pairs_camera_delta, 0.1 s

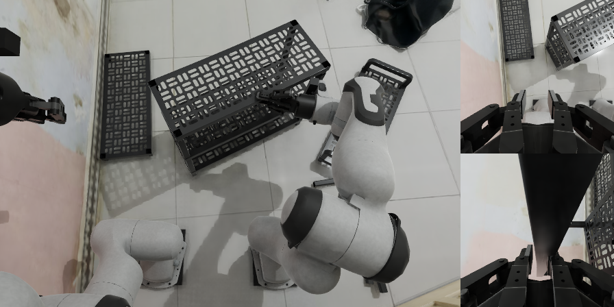R 101 -171 889, -98 -20 5, -1 33 94, 17. L -318 -64 495, -1 7 100, 100 0 1, 30. Camera 1190, 1 -35 -94

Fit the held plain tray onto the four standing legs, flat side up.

R: position x=+0 y=+1 z=+4 rotation rx=+0.0 ry=-0.1 rz=+0.0 grip=-17 | L: position x=+0 y=+0 z=+0 rotation rx=+0.0 ry=-0.1 rz=+0.0 grip=-1
